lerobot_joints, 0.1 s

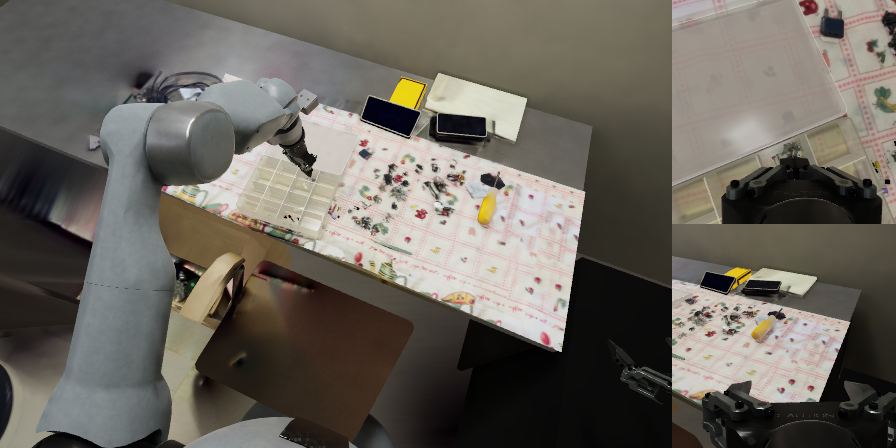R joints -128 29 104 113 64 -35 -34, 418 -446 234, 75 31 -58, 38 -93 -1, 101. L joints 128 79 -34 -56 -143 39 27, 651 261 39, 14 -14 -98, -32 -94 9, 3. Camera 137 -9 879, 42 16 -89, 35 -94 0
{"right_j1.pos": -128.2, "right_j2.pos": 28.6, "right_j3.pos": 103.5, "right_j4.pos": 113.0, "right_j5.pos": 63.9, "right_j6.pos": -35.0, "right_j7.pos": -34.4, "right_grip.pos": 100, "left_j1.pos": 128.1, "left_j2.pos": 78.5, "left_j3.pos": -33.7, "left_j4.pos": -56.3, "left_j5.pos": -143.2, "left_j6.pos": 39.1, "left_j7.pos": 26.7, "left_grip.pos": 2}

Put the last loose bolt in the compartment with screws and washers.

{"right_j1.pos": -128.2, "right_j2.pos": 28.6, "right_j3.pos": 103.5, "right_j4.pos": 113.0, "right_j5.pos": 63.9, "right_j6.pos": -35.0, "right_j7.pos": -34.4, "right_grip.pos": 100, "left_j1.pos": 129.1, "left_j2.pos": 78.7, "left_j3.pos": -33.7, "left_j4.pos": -55.8, "left_j5.pos": -143.2, "left_j6.pos": 38.6, "left_j7.pos": 26.5, "left_grip.pos": 0}
